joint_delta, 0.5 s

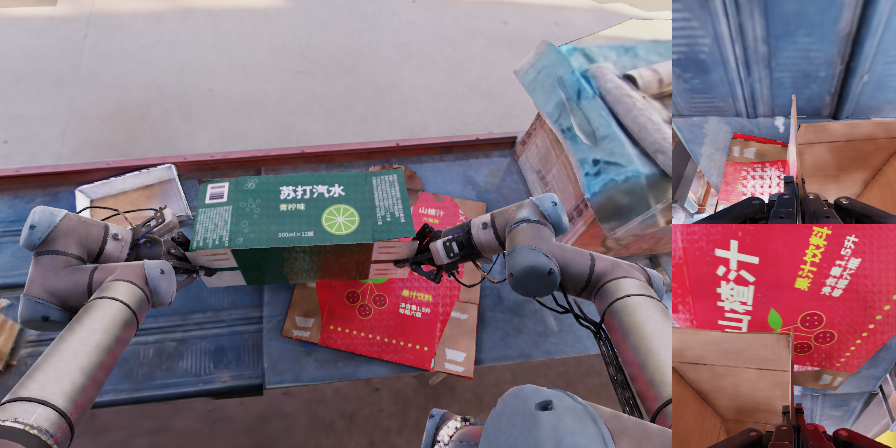R joints 66 -94 130 -105 -44 -118, 419 -141 158, 6 76 -64, -100 8 1, 3. L joints 90 -87 125 -129 -135 90, 431 257 165, 0 -71 -70, 100 1 -1, 3. Camera 60 25 995, 48 -4 -87, -8 -100 0

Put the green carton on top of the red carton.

R445482508529487469497 L453528476476500476497
